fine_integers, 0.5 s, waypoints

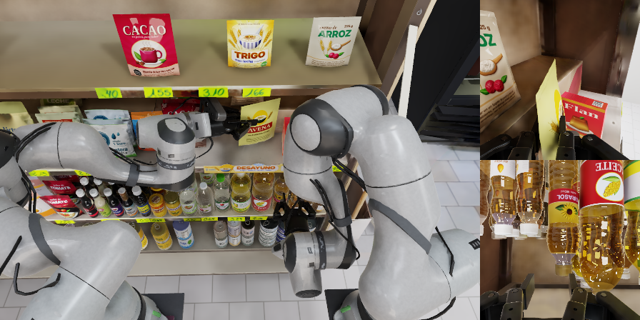R 392 -156 -117, 98 -1 -21, 0 100 0, 45. L 532 -23 119, 38 -89 -27, -92 -39 1, 22. Camera -197 34 872, 61 -2 -80, -3 -100 0
39236,-15611,-11682,16,17854,-65,4462,53245,-2253,11872,17367,-11379,13159,2194

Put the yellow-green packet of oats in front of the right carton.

39232,-15612,-11690,32,17859,-44,4413,52420,-3210,10820,16755,-11363,13345,39
